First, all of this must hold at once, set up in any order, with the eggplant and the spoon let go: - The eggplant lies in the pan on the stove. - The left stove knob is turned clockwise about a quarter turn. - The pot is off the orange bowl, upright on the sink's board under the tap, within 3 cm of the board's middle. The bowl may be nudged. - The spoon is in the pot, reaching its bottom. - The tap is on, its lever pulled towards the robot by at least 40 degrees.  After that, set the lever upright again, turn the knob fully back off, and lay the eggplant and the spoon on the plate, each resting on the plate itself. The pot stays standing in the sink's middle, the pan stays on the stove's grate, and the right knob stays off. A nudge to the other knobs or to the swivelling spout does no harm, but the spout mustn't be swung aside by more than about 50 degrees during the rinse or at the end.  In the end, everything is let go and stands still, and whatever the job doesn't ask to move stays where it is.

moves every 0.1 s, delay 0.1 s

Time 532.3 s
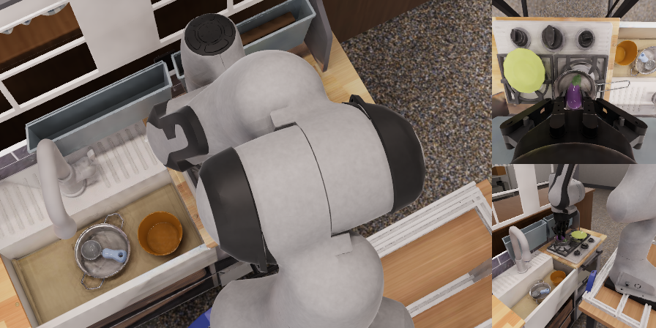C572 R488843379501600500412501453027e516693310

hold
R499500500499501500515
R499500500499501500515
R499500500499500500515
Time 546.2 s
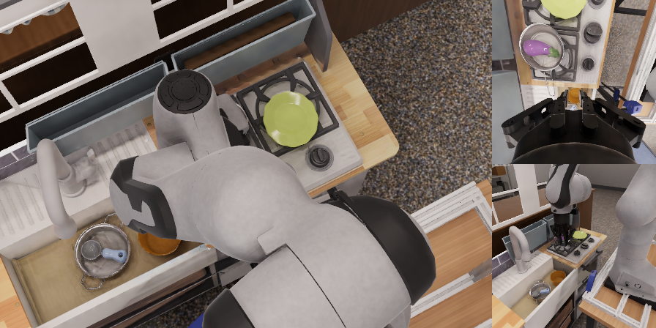C572 R480834350498600493554495416024e517689282

R558509491494493492500
R540518491497495496500
R524525492499496498500
R511528493
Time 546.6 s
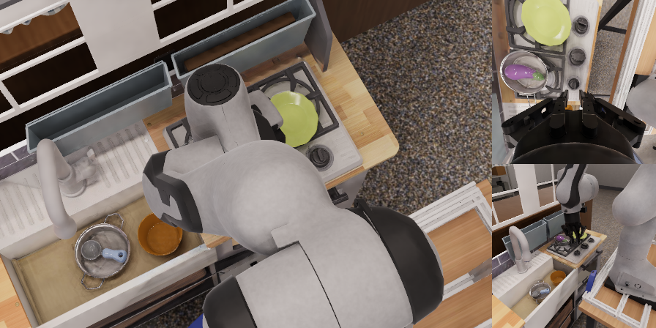C572 R495837349506599489556488418024e518689283

R505529494
R503527495
R502524497
R502520497
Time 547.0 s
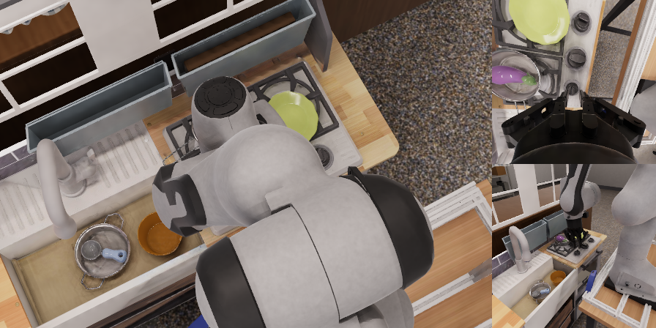C572 R497844348506599490558488420024e516689291

R501517498
R500511499
R500507500
R500503501
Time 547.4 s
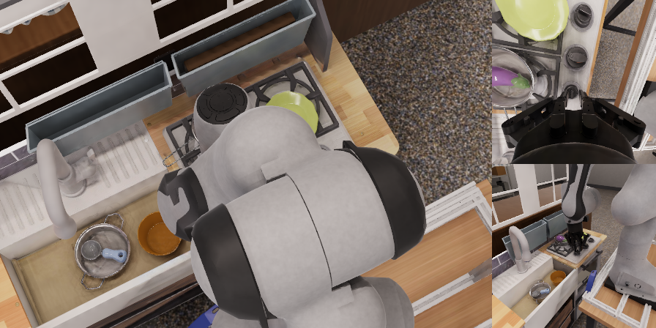C572 R497848347506599489559487420024e515690297

hold
hold
hold
hold
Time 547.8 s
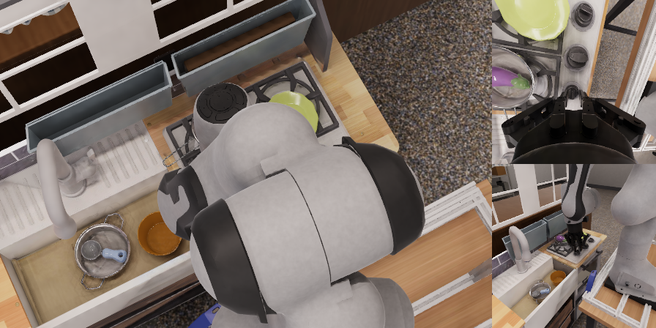C572 R497849348506599489559487420024e515690299

R500501499500500501476
R500501499500500501476
R500501499500500501478
R500500498500500501487
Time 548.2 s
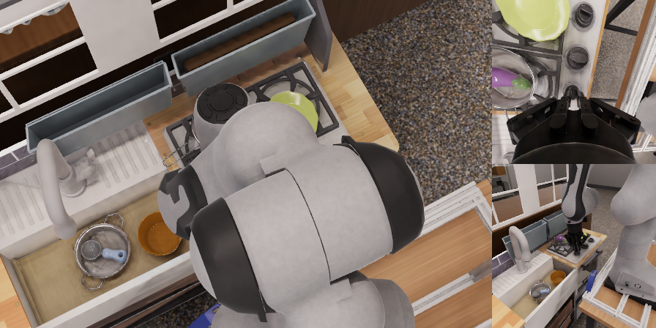C572 R497849348506599490558488420011e515690299

R501501497499500500491
R501501497499500500491
R501501497499500500491
R501501497
R501501497
R501501497
R501501497
R501501497499488502491
R501501497498475503491
R501501497497461504491
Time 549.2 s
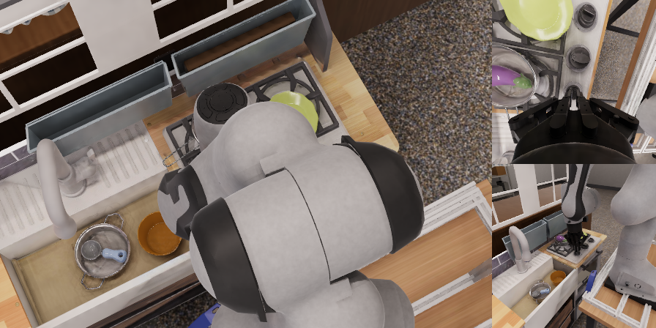C572 R497849348506599490563489423009e515690299

R501501497497452505491
R501501497496447506491
R501501497496445506491
R501501497496444506491
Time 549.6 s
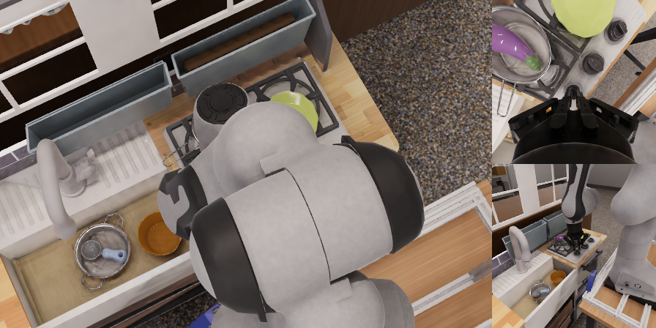C572 R497849348506599490591491459009e515690299

R501501497496444506491
R501501497496443506491
R501501497496443506491
R501501497496447506491
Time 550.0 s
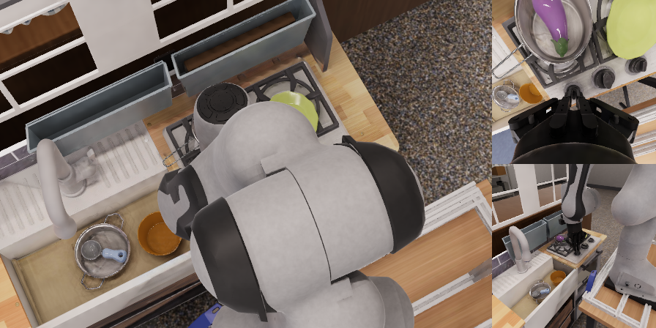C572 R497849349505599490599496514009e515690299

R501501497496450505491
R502501497497466504492
R502501497498479502492
R502501497499490501492
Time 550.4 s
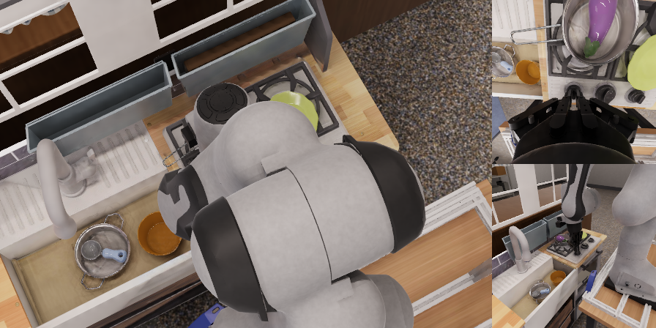C572 R497849349505599490584501555008e515690299

R502501497499494500492
R502501497499496500492
R502501497499497500492
R502501497
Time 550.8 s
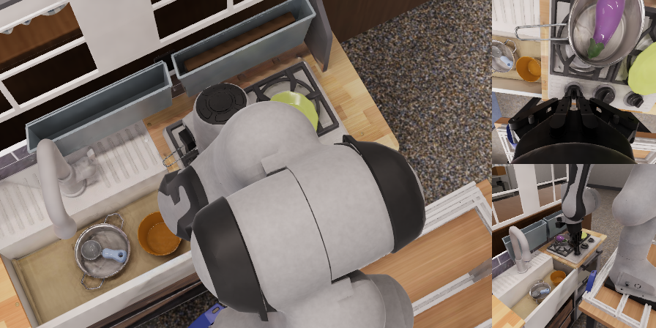C572 R497849349506599490581501559008e515690299

R502501497
R502501497499497500534
R502501497499497500534
R502501497499497500533
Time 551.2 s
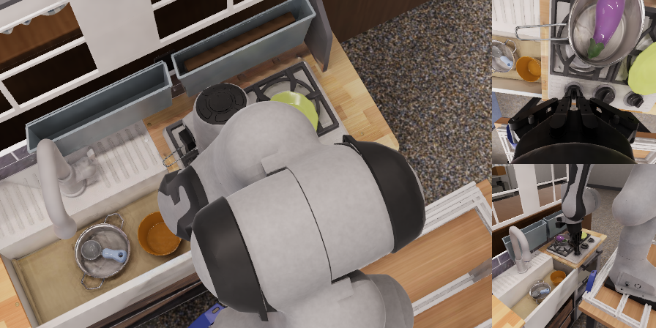C572 R497849349506599490581501559013e515690299

R502500498499498501524
R501500499499498501516
R500499499500499500507
hold
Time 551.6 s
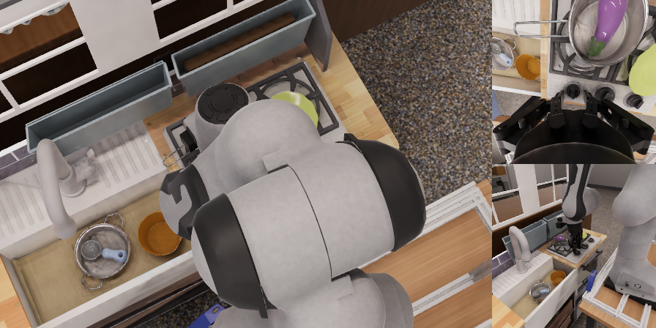C572 R498849348506599489579502561042e515690300

hold
hold
hold
hold
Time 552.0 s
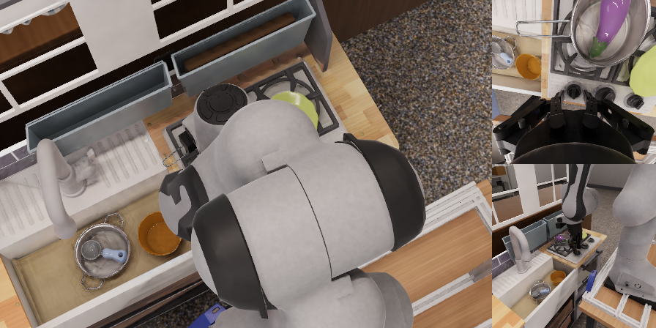C572 R498849348506599489579502561042e516690298

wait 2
R501486499
R501473498499501500500
R498455508
R494441520
R488446540505500503500
R484457554510502505500
